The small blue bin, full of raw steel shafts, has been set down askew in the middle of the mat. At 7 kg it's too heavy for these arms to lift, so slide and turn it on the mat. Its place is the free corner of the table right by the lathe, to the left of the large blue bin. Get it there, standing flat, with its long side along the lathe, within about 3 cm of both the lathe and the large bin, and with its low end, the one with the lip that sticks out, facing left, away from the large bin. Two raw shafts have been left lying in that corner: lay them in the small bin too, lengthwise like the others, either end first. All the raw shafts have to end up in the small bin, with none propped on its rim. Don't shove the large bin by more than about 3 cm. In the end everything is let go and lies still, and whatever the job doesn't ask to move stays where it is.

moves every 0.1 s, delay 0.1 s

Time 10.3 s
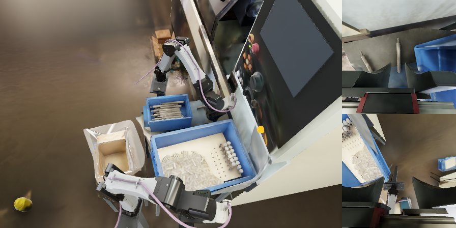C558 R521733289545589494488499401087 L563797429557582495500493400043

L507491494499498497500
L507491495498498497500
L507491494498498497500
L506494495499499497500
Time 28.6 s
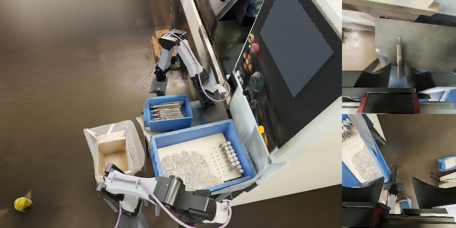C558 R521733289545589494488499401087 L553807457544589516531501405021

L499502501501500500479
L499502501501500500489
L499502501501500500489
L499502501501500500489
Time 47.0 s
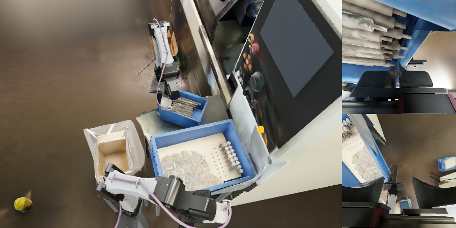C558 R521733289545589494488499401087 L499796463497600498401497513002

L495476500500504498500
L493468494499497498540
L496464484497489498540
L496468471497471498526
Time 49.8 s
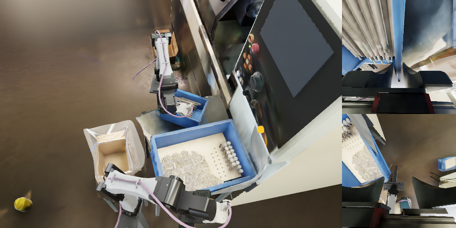C558 R521733289545589494488499401087 L491791435506600500462502407028

hold
L500500500500500500472
L500501500500500500472
L500501500500500500489
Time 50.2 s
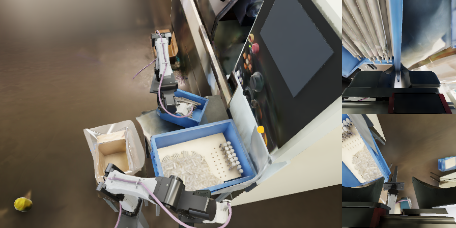C558 R521733289545589494488499401087 L490791434505600499462501408011

L501501502501500500490
L501501502501500500490
L500501502501500500490
L514505505502506495490
L528505508503513490490
L540503513505519485490
L553502518506526481490
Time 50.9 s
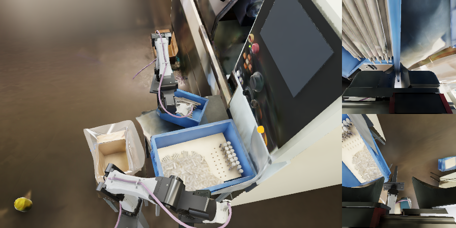C558 R521733289545589494488499401087 L490791434505600498461500408011

L565500523507532478490
L577498528508536474490
L575497528509531473487
L572497527510525472486
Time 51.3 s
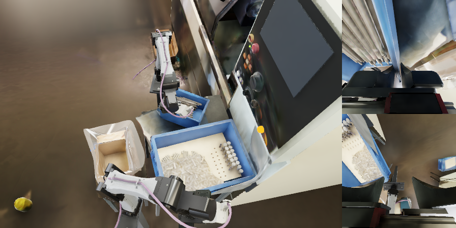C558 R521733289545589494488499401087 L492791435503600494448496415016

L572496529510525473485
L573496526509524473486
L574495532510532475490
L571496530510527475485
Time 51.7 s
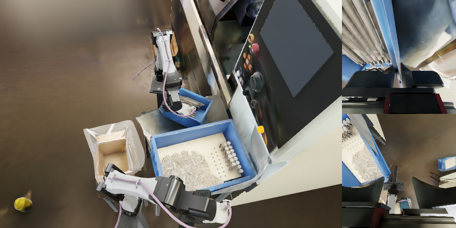C558 R521733289545589494488499401087 L497791438504600493442497419016

L572496526509524474485
L573495534510534477486
L570495531510529476485
L571494534510531478485
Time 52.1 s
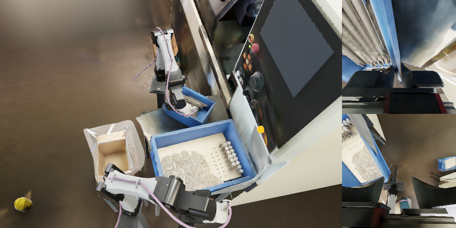C558 R521733289545589494488499401087 L501791441503600493433497426016

L572496537510533479485
L573494533509533478486
L566494532510534479486
L568492529510529475486
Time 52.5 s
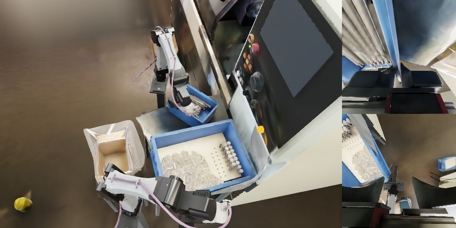C558 R521733289545589494488499401087 L504791444501600492431495428014

L570491535511538478487
L566491530510531478486
L572490529508531478486
L577489528507531478486
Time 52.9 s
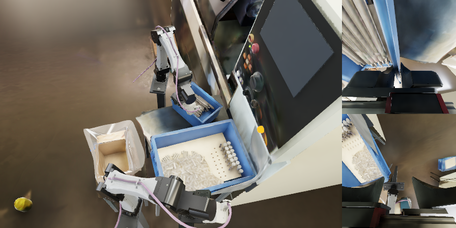C558 R521733289545589494488499401087 L510791450500600495421497438013

L578485523505531477488
L571485523507532478488
L576481521506533475490
L568481519506533478490
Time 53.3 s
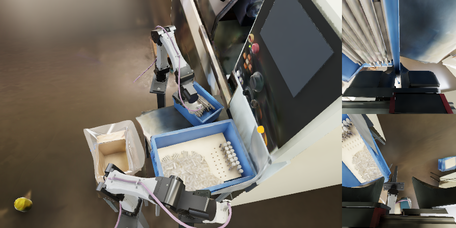C558 R521733289545589494488499401087 L512791453498600496418496443012

L576482513504531476489
L581480506501531477490
L581481503500530477491
L575481503501529477490
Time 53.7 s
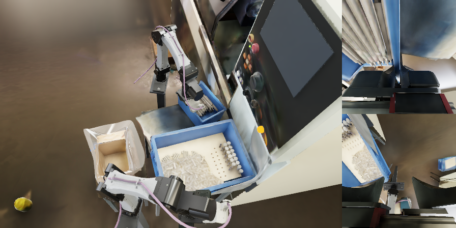C558 R521733289545589494488499401087 L517791456497600497413496450011

L570482500500522475489
L579479490497525476490
L573478491498526478491
L569478490498523477490
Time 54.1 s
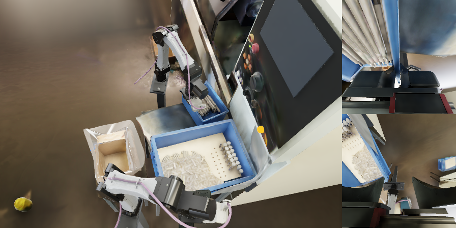C558 R521733289545589494488499401087 L523791459497600499408497460011

L582476484494525476490
L576476485495526478491
L571474484495523477490
L564476483494520478490
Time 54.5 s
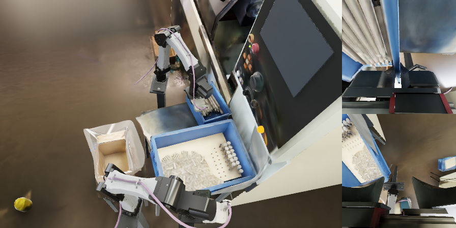C558 R521733289545589494488499401087 L529791459498600499406498467010

L570475476493522480490
L567476475492521480491
L565475475492519479490
L572473470490521479490
